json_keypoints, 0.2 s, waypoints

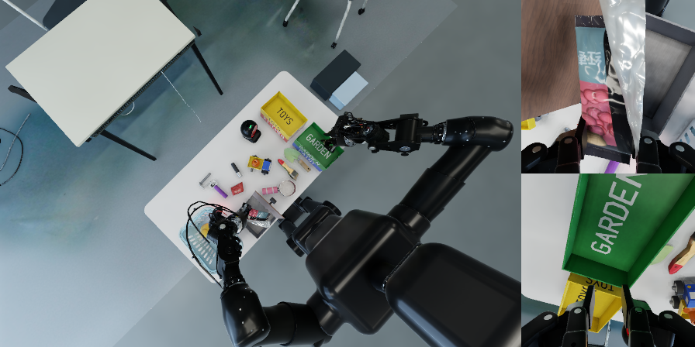R 346 -326 212, 40 4 -92, -33 94 -10, 31. L 354 181 202, -8 -29 -95, -41 88 -23, 40. Camera 385 66 1047, 7 -7 -100, -71 -71 0
{"right": {"points": [298.1, -330.6, 322.5, 354.1, -349.8, 215.1, 337.5, -302.3, 209.8]}, "left": {"points": [363.7, 215.7, 316.3, 341.8, 207.5, 194.9, 366.4, 154.6, 208.8]}}

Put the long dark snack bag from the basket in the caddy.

{"right": {"points": [291.6, -352.3, 302.5, 342.4, -373.6, 193.0, 332.0, -325.5, 190.0]}, "left": {"points": [360.9, 199.3, 288.6, 337.9, 200.7, 167.4, 356.3, 147.2, 176.9]}}
